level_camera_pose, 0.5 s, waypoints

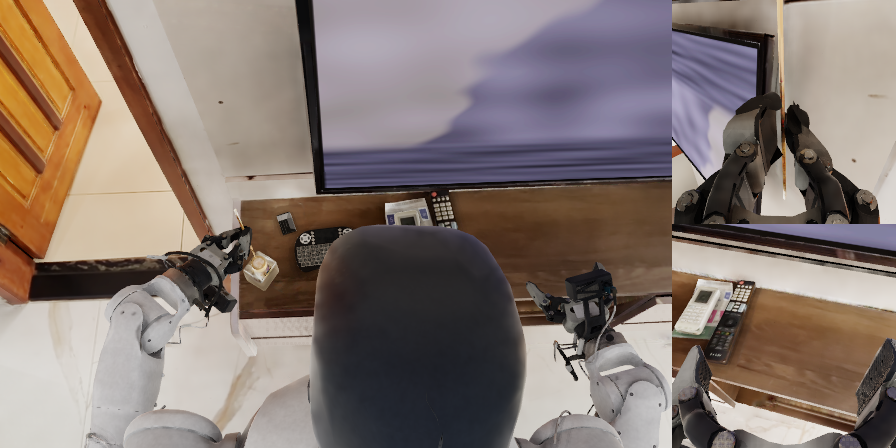R 391 1051 370, -24 25 94, 97 -3 25, 120. L -190 1034 445, 62 27 74, -78 7 63, 3. Camera 1248, -2 91 41, 100 2 0
R598763343476525594597497525120 L453759361562527574422507563003

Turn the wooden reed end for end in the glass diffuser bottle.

L452756358562521575432468565000
